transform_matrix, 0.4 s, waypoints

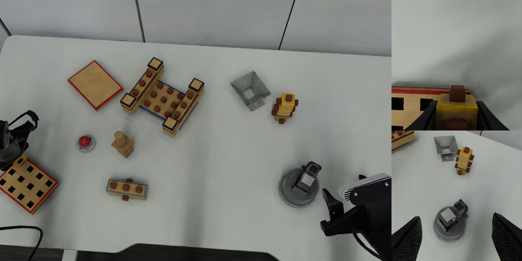R 232 -261 275, 72 23 -65, 39 -91 11, 63. L 310 456 54, 13 23 -96, 87 -49 0, 31. Camera 28 -14 943, 40 4 -92, 9 -100 0
right matrix: 0.573 0.390 0.721 0.232 0.336 -0.914 0.227 -0.261 0.747 0.113 -0.655 0.275; gripper: 0.063
left matrix: 0.475 0.870 0.134 0.310 0.838 -0.494 0.232 0.456 0.268 0.002 -0.964 0.054; gripper: 0.031

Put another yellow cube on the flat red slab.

right matrix: 0.573 0.386 0.723 0.231 0.333 -0.916 0.225 -0.261 0.749 0.112 -0.653 0.275; gripper: 0.062
left matrix: 0.489 0.862 0.134 0.307 0.833 -0.507 0.222 0.455 0.260 0.003 -0.966 0.047; gripper: 0.000
